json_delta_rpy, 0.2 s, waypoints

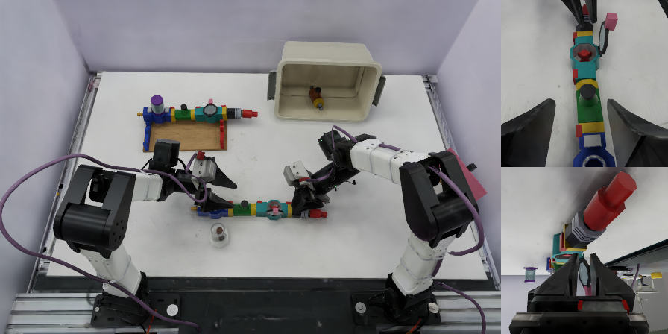R 247 -81 57, -28 76 -59, -95 -32 4, 17. L 267 87 86, -6 -98 -17, -100 6 0, 50. Camera -184 49 954, 52 -1 -85, -1 -100 1

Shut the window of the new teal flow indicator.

{"right": {"position": {"x": 7.8, "y": -1.4, "z": 20.0}, "rotation": {"roll": 12.5, "pitch": 0.3, "yaw": -11.4}, "grip": 0.17}, "left": {"position": {"x": -0.1, "y": 0.0, "z": 0.3}}}
